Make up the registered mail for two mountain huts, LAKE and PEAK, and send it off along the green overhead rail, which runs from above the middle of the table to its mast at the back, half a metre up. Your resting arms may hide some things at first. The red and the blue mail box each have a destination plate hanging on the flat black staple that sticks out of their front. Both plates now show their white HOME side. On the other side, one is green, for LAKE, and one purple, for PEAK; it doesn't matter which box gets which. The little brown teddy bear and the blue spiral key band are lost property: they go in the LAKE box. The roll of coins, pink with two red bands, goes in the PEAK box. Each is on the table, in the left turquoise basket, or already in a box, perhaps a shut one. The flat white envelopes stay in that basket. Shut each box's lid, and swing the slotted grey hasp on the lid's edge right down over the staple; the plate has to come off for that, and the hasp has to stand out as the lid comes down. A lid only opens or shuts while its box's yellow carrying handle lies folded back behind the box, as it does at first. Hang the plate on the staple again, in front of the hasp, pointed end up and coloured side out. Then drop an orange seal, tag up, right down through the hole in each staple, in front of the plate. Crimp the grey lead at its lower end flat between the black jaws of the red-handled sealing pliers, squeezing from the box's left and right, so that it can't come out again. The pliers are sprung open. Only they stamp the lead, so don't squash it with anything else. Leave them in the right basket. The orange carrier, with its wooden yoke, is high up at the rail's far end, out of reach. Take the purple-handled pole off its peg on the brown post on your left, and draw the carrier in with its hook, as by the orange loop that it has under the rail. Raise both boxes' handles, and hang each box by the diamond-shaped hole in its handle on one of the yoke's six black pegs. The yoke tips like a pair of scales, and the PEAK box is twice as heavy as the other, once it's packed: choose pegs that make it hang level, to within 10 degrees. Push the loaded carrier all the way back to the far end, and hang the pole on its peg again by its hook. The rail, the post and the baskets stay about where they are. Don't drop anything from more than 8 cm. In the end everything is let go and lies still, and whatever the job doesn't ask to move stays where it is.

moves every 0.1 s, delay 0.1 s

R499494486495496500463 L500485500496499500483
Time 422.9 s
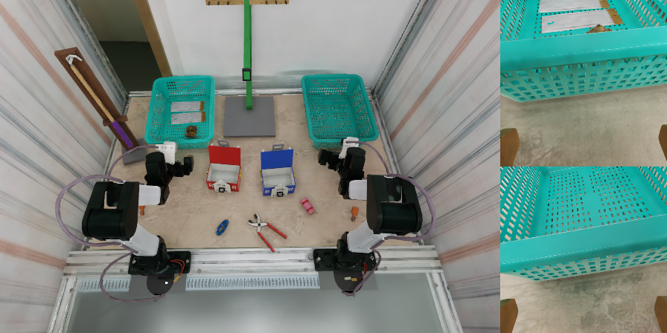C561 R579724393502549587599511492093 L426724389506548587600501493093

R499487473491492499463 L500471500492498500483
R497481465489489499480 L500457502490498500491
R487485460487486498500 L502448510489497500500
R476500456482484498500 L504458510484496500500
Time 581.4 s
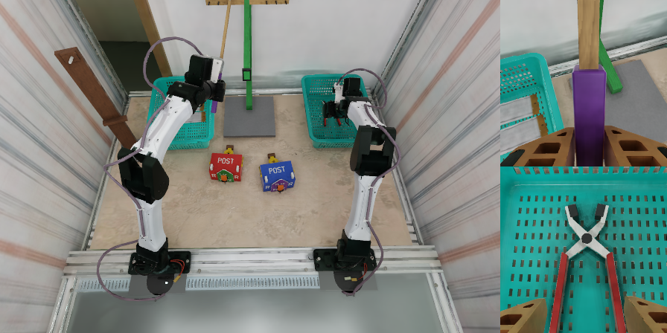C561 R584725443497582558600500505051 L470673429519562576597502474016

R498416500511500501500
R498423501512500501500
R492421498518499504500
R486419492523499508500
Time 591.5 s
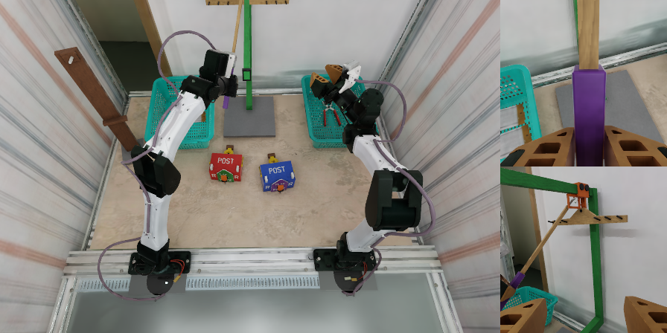C561 R549649414445487583583506556051 L482669431520560577597502474016

R502544488477513484500 L500502494
R502542486478513484500 L498503488
R502541485478513485500 L498504481
R501540485478512486500 L499496474
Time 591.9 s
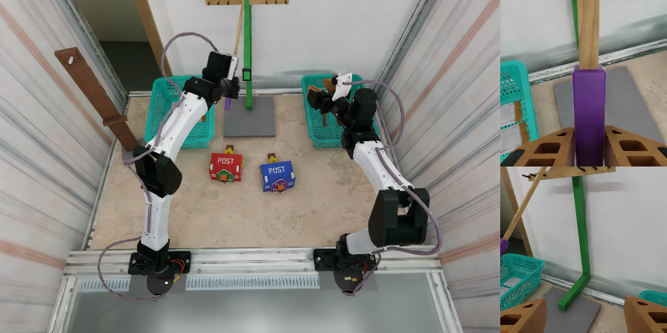C561 R548659411455511589589506545051 L482673430518562577597502476016

R500538486477512487500 L499489464
R500533487478511488500 L500488459
R498526489480511489500 L500489454
R497523490480511490500 L499489451
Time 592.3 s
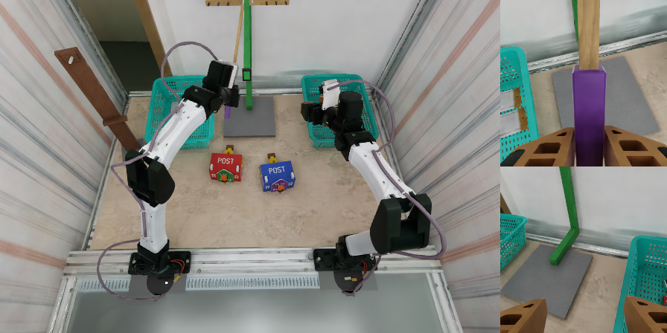C561 R546673406469541586594505532051 L482673418517563576597502476016

R496525492480510492500 L499489449503501499490
R495530495478510493500 L499489449503501499490
R497529498482508496500 L499489461503501499490
R496531497481509497500 L500489462503501499490
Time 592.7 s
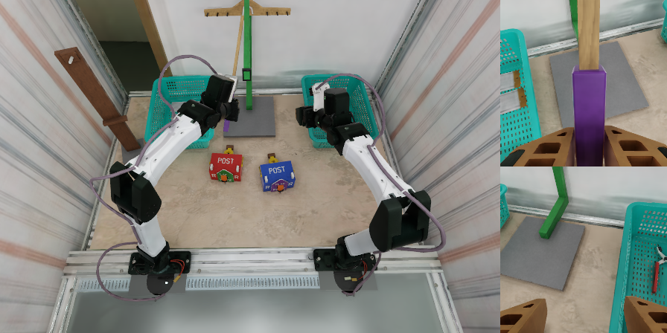C561 R544678404478557579597502525051 L482673405517563576597502476016

R494530496481509498500 L499490459503501499490
R493521498485507499500 L497491463503501499490
R492523498484508499500 L496490459503501499490
R492527496482509498500 L496491457503501499490
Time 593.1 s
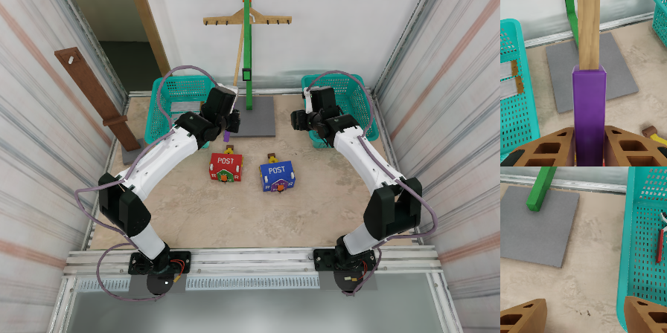C561 R542687402487572568598502518051 L483672393518563576597502475016

R492522498485508499500 L496492462503500499490
R491526496483508498500 L496491459503500499490
R492529494481509498500 L495492457
R493524496484508498500 L494494462
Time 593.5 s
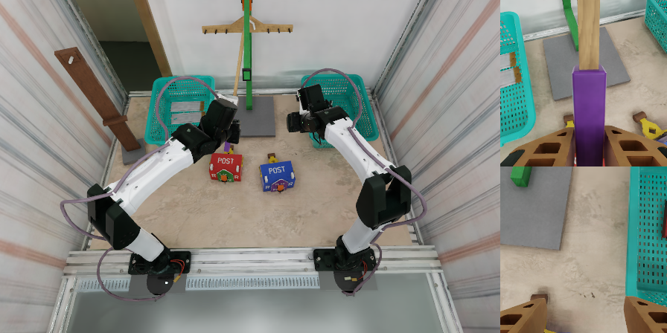C561 R539692402493581558599501512051 L484672384518562577597501476016

R492528494482508498500 L493494459
R493531492480509497500 L493494457
R493525494483508498500 L492498462
R496520494488506499500 L491498460
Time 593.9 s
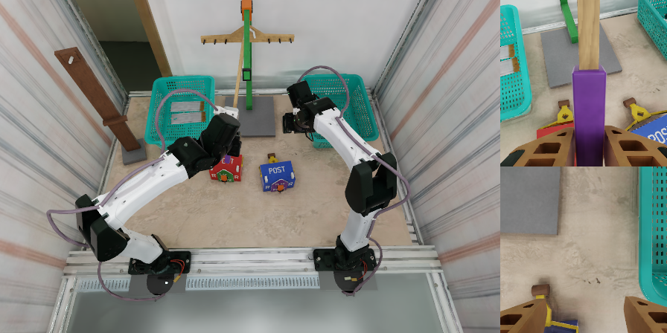C561 R536700401499590543600499505051 L484670371520561577597500475016

R500512492492504500500 L490499458
R500506496496503500500 L490501463
R499504499498502501500 L489500460
R498504501 L489500458501500503490
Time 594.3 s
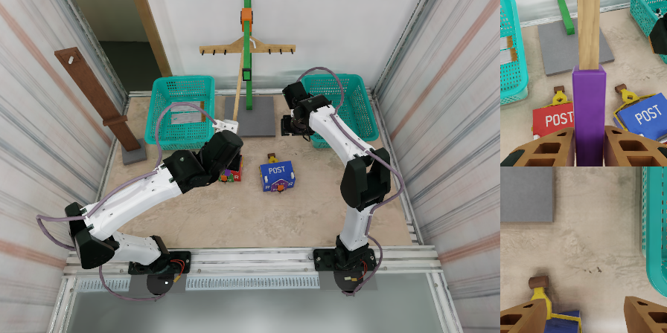C561 R537701399501592540600498503051 L485670360520561577597499475016

R498504501 L489501464502500503490
R498504501 L488501462502500503490
R498504501 L488501460502500504490
R498503501 L487501467502500504490
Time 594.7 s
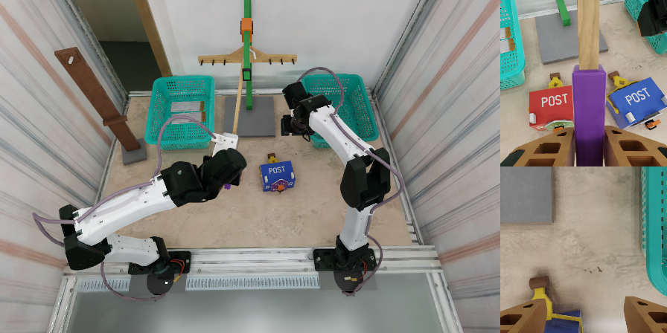C561 R537701399501592539600499502051 L486670349521561577597498475016

R499502500 L486501469502500504490
L485501471503500505490
L485501477503500505490
L484500480503500506490
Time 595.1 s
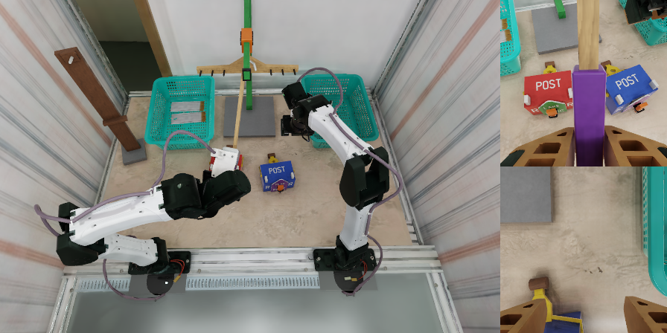C561 R536702399501592539600499501051 L486670339522560577597497475016

L484500482503500506490
L484500482503499506490
L485499488502499506490
L484499491502499506490
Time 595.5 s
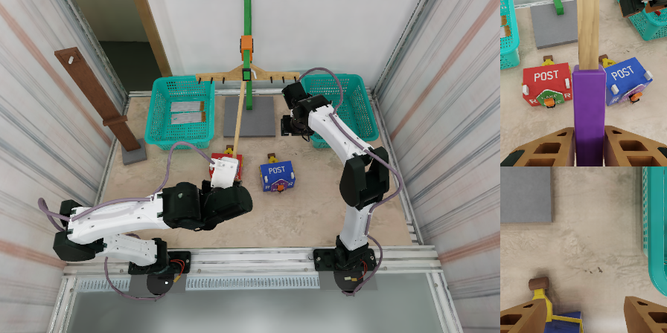C561 R536702399501592539600499501051 L486670333522560577597497474016

L485499492503499506490
L486500492503499506490
L487499492503499505490
L487499494503498506490
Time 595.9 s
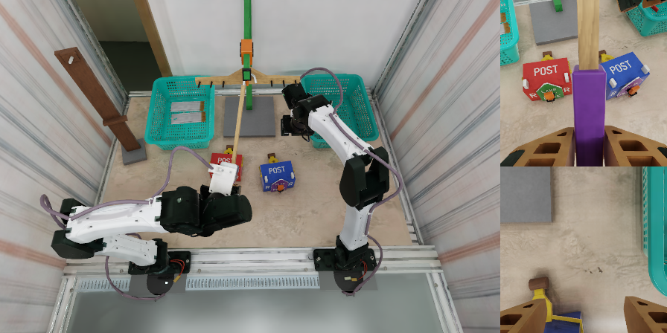C561 R536702399501592539600499501051 L486670330523561576596497474016

L487499494503498506490
L487500497503498506490
L486500499504499506490
L486500501504499506490
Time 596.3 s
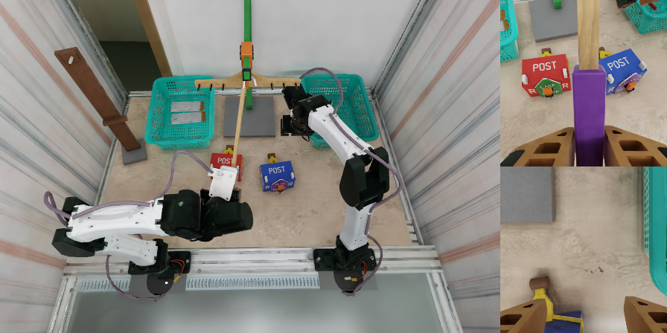C561 R536702399500592539600499502051 L486670328523561576596497474016

L487500502504499506490
L487500503504499506490
L487500503504499506490
L488499503503499505490
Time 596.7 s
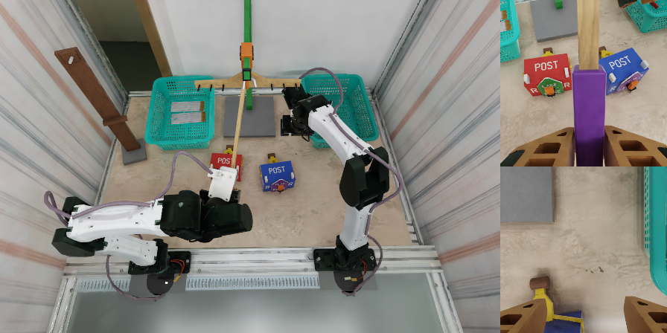C561 R536702399500592539600499502051 L485670328521561577597499474016

L491499502503499503490
L494499502
L496499501
L497499501
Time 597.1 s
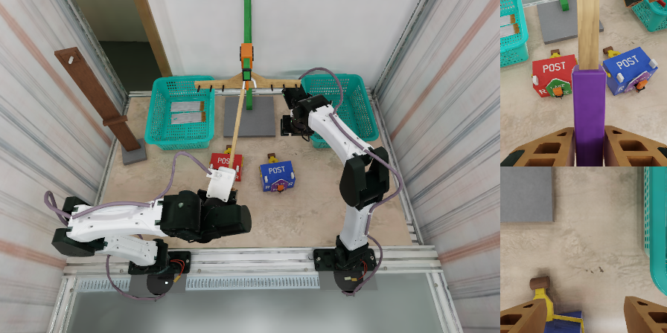C561 R536702399500592539600499502051 L483670328519560578597503475016

L498499501
hold
hold
hold
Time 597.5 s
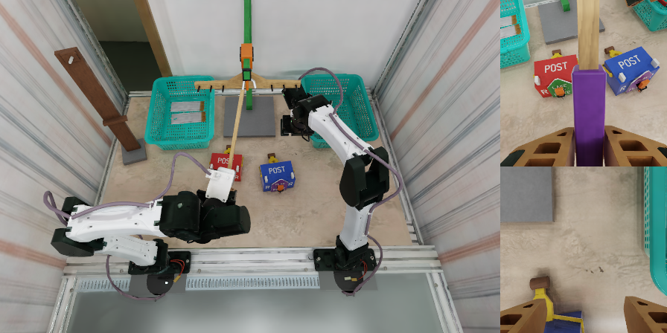C561 R536702399500592539600499502051 L482670328519560578597503474016

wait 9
R486505500 L501499503
R472511500 L501500506
R461515500501500500500 L501500508
R456520503 L502500509
R457519509503502499500 L503500510
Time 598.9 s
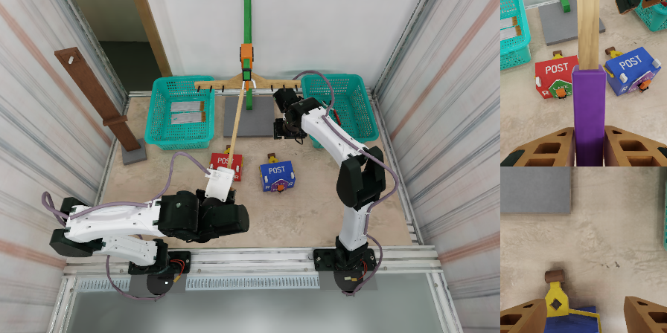C561 R524707395498594535600500506051 L481671330518559579596505474016

R460515514506504499500 L504500510
R460512515507504499500 L500500507
R459511515508504499500 L496500504498501497490
R460511515507504499500 L494499502498501497490
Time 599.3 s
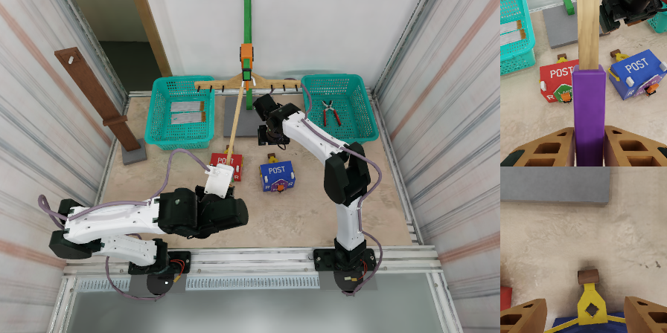C561 R511712396498593537600499507051 L479671332517559579596507474016

R459514514507505499500 L492499501498500496490
R459515513507505499500 L491499501498499495490
R461515512506505499500 L490499501498499495490
R460515511506504499500 L485500501498499497490
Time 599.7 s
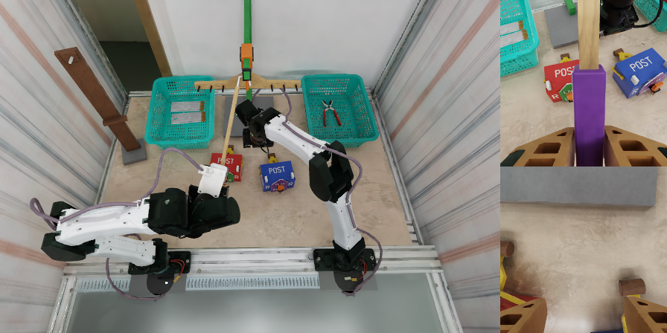C561 R500716396498592538600499507051 L476670332519558579596507472016

R460516511506504499500 L480501502497498496490
R462517509505504498500 L475501502497497495490
R463519506504504497500 L466501503496495494490
R464521504504504496500 L458502504495493492490
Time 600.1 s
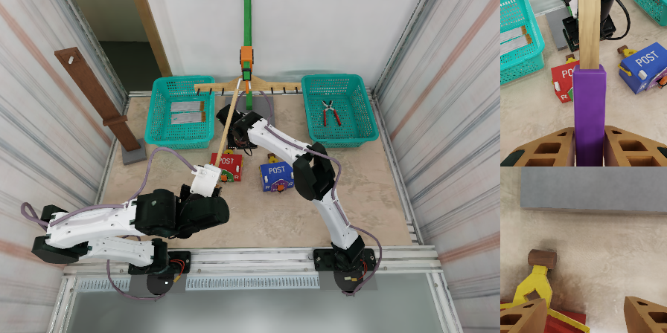C561 R483720398495590543600503508051 L469670332521558579593512467016

R467522503503504495500 L453503505495492491490
R482518502502504495500 L449504505494491490490
R497514501501504494500 L456509500494498498490
R509510501501505494500 L465515497493504504490
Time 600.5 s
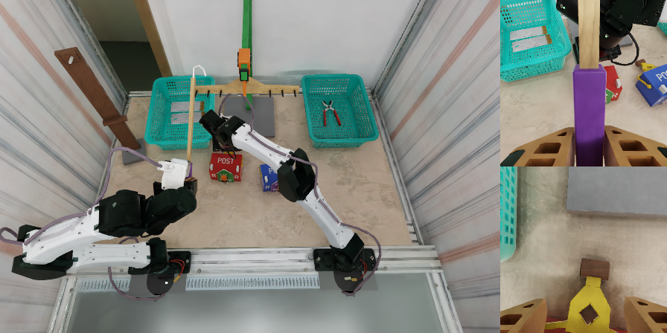C561 R474724398494590543600503508051 L451666336517552584598497481015

R510507504502505495500 L470518495492508506490
R507506505502504495500 L474518494491511506490
R507506505502504495500 L481515494492513504490
R506506504501503496500 L500509495493518502490
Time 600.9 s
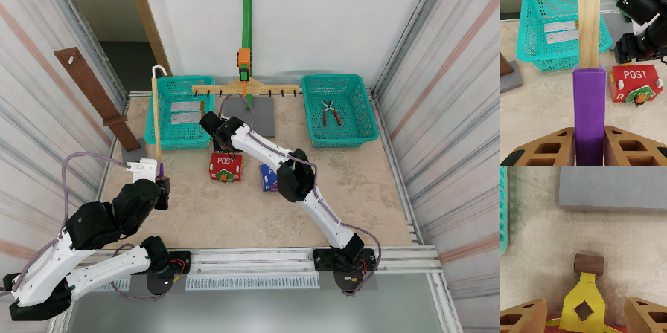C561 R475724398497590544600501505051 L431669336504555583600502494015

R505507502501502497500 L513506497495523500490
R503505500 L521503500496526497490
R501504500 L519500502499524495490
R500504499 L524496503501526494490
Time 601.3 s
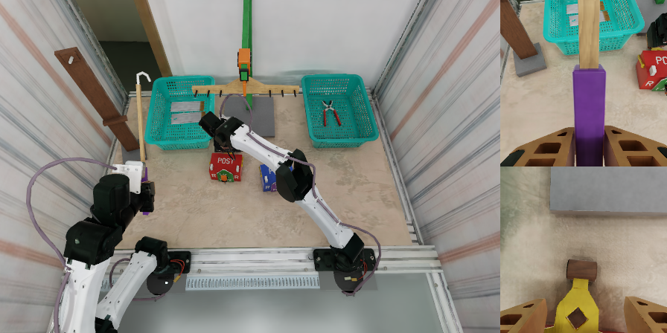C561 R476724399500589545600498503051 L422673334496562579600506500015

R500504499 L530494504503529494490
R500504499 L530494505503528494490
R500504499 L527494505503525494490
R499502500 L524494506502523493490
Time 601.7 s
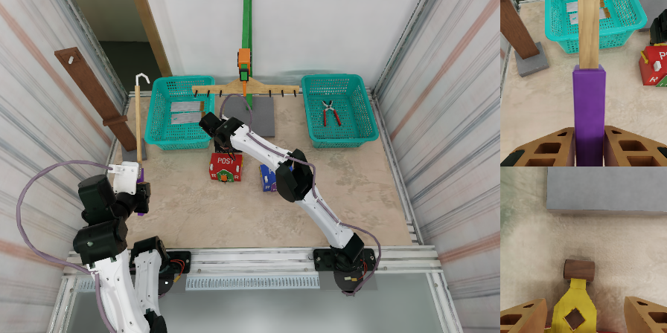C561 R477726398501589545600497503051 L421674334502562578599507492015

R498500500 L521492506503520492490
R497498501 L520490506504519492490
R497498501 L522487505505518492490
R497498501 L525485506506518492490
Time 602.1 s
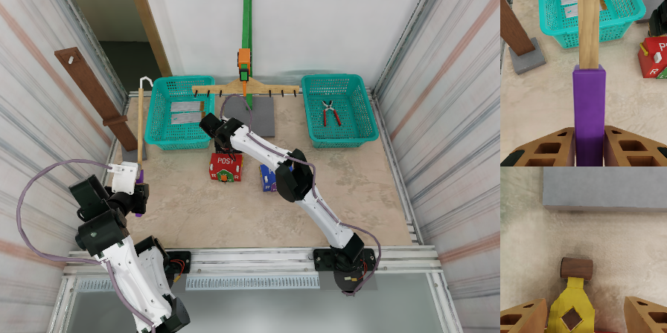C561 R477726399501589545600497503051 L420675334505564576599507488015

R498498501 L525485506506516492490
R498498501 L523485506506514492490
R499498500 L521486506506512491490
L521486506506512491490
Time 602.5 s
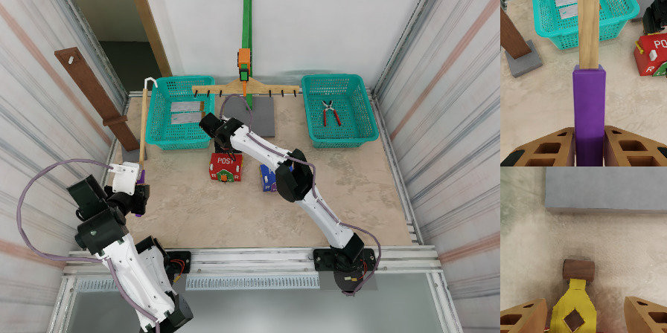C561 R477726399501589545600497503051 L421675334507564577599508485015

L520487506506511491490
L518490505505510492490
L515492503504508493490
L513493502504506494490
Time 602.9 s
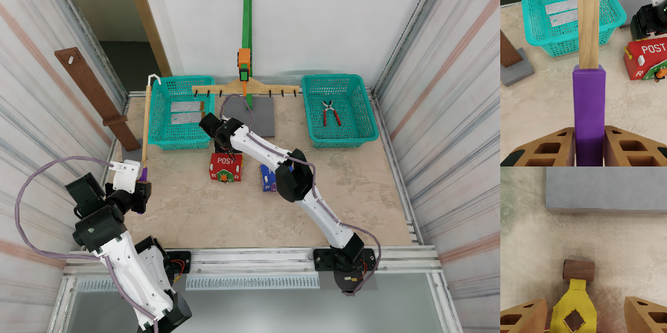C561 R477726399501589545600497503051 L424672335515561577597504478016

L510495501503504496490
L506497501502503497490
L504498501
L502499500
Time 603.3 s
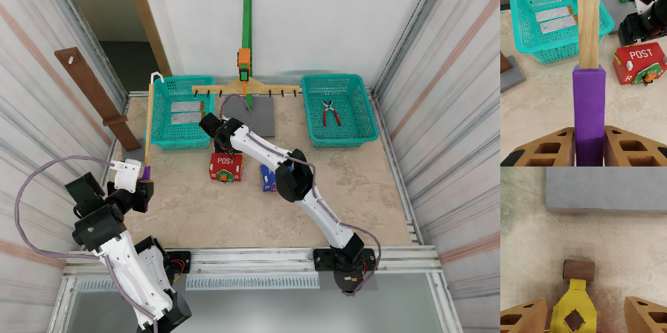C561 R477726399501589545600497503051 L426671335519559578597501475016

hold
hold
hold
hold
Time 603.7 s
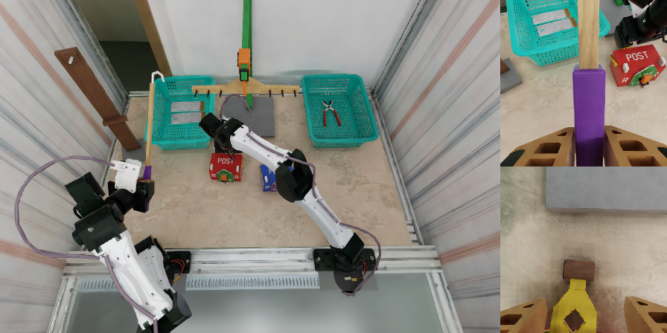C561 R477726399501589545600498503051 L426671335520559578597501475016

R498504503
R498510506
R497515509500501500500
R497520512
R498523513500502500500
R500520511
R501518509
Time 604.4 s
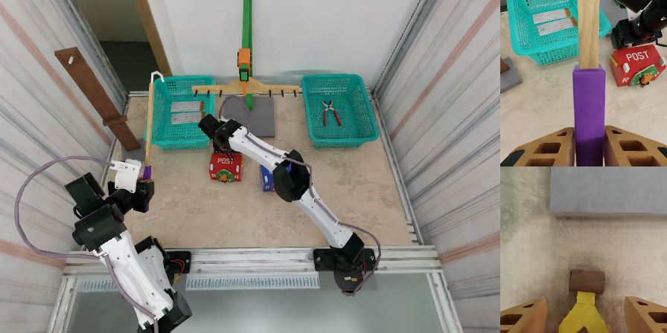C561 R475730401500589546600499503051 L426671335520559578597501475016

R502516507
R503518507499501498500
R503518506
R503519507499501498500
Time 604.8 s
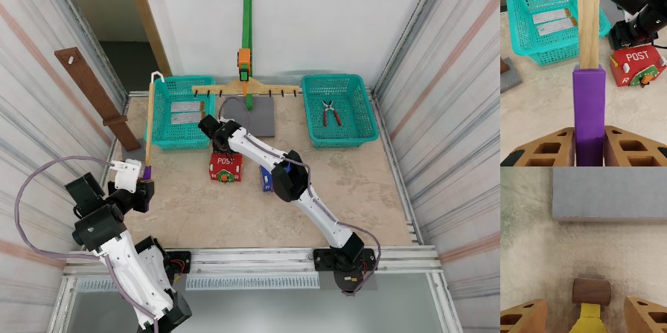C561 R474732402499589546600499502051 L426671335520559578597501475016

R504518508
R504514507
R504512506500501499462
R504512506500501498462
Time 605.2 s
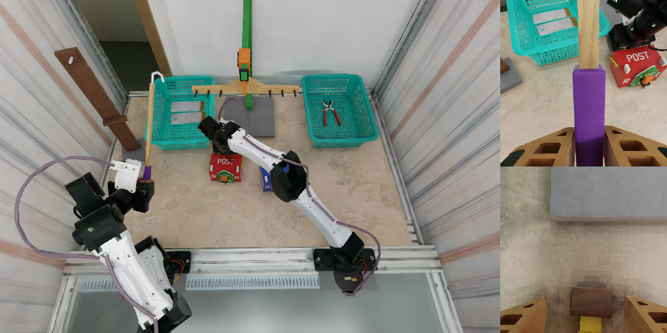C561 R474733403500588547600499502034 L426671335520559578597501475016

R505512505499501498479
R505512504499501498486
R505512504499501498486
R505512504499501498486
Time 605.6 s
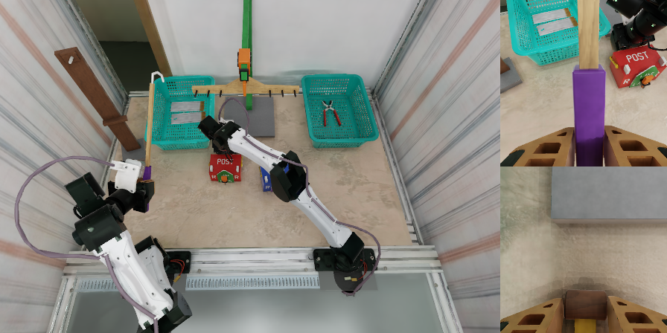C561 R473733403499588547600499502027 L426671335520559578597501475016

R505511504
R505511503
R505511503
R505511503
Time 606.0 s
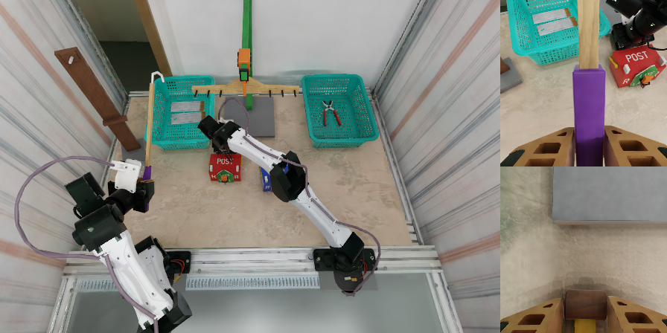C561 R473733403499588547600499502027 L426671335520559578597501475016

R505511502
R506511502
R506511502
R506512502
R505511502
R505511502
R505511502
R505511502
R505511502
R505511502
R503496504505502498490
R501482505511502498490
R501468506518502498490
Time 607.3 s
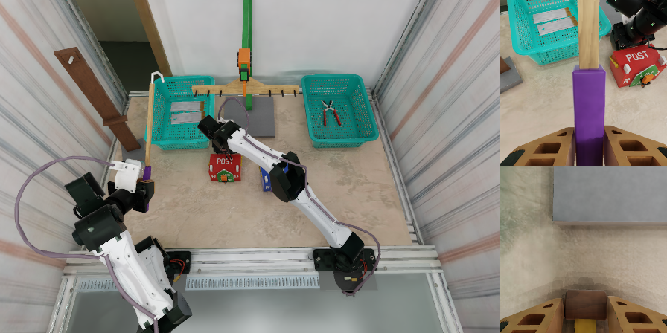C561 R473733404499588547600499502027 L426671335520559578597501475016

R501454506524502498490
R502443504527502499490
R502433500529502499490
R501425493530501499490
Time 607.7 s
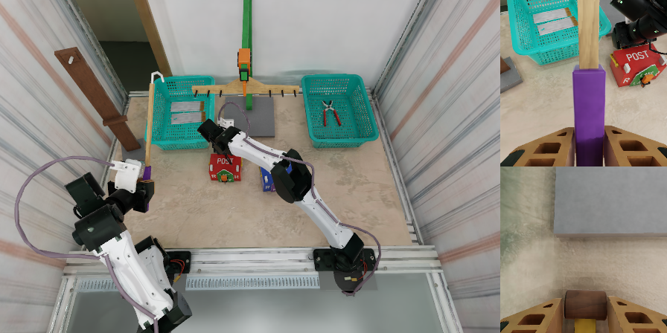C561 R475729404502577563600498499027 L426671335520559578597501475016

R499417486530500499490
R496423488524499501490
R493419483524499503490
R494429489519499504490
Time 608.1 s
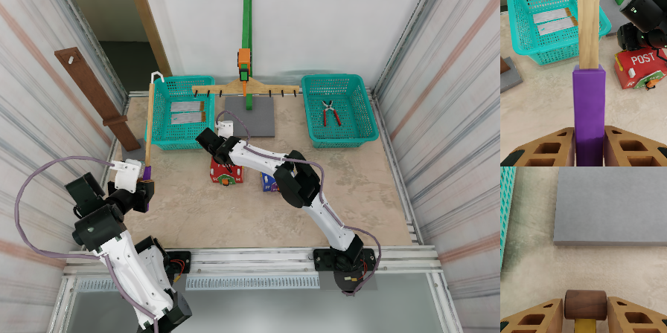C561 R475721401505565575600493500027 L426671335520559578597501475016

R496427482521500505490
R496425473523499505490
R496431476520499505490
R495429470522499505490
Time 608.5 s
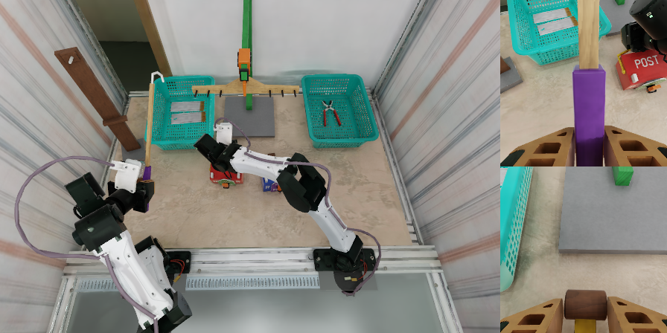C561 R475714395504555583600492500027 L426671335520559578597501475016

R495432466523499505490
R498436460524500506490
R497440467520500505490
R497445469518500505490
